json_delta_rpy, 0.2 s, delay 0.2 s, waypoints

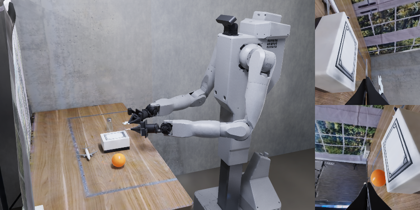R 733 -62 147, 85 51 -10, 1 -22 -98, 1. L 735 15 134, 89 -44 -10, 0 -21 98, 1. Base. Camera 1098 1688 914, -28 -90 -34, -95 30 0

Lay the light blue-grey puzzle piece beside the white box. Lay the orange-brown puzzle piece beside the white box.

{"right": {"position": {"x": -0.6, "y": -4.1, "z": -1.6}, "rotation": {"roll": -1.0, "pitch": 0.2, "yaw": 0.3}, "grip": 0.00}, "left": {"position": {"x": -2.0, "y": 0.9, "z": 1.6}, "rotation": {"roll": 0.7, "pitch": 0.2, "yaw": -0.1}, "grip": 0.00}, "base": {"forward": -0.4, "left": 0.0, "turn_left": 0.0}}
